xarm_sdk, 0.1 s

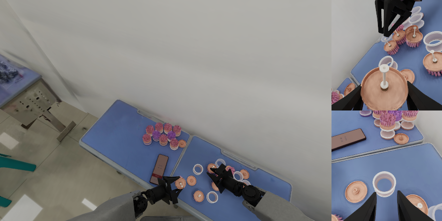R 361 -169 114, 60 58 -55, 70 -72 1, 26. L 306 -7 134, 40 -85 -33, -84 -20 -50, 50. Base. Camera 161 61 972, 56 -1 -83, -1 -100 0
right.set_servo_cartesian([361.0, -169.2, 114.0, 179.4, -56.4, 44.8])
right.set_gripper_position(244)
left.set_servo_cartesian([306.2, -6.6, 133.6, -123.3, -52.9, -127.0])
left.set_gripper_position(473)
base.move(0.0, 0.0, 0.0)

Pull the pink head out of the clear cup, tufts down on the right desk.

right.set_servo_cartesian([371.1, -160.0, 101.9, 182.1, -53.6, 47.2])
right.set_gripper_position(254)
left.set_servo_cartesian([305.5, -10.3, 126.5, -128.6, -56.8, -121.3])
left.set_gripper_position(408)
base.move(-0.1, 0.0, 0.0)
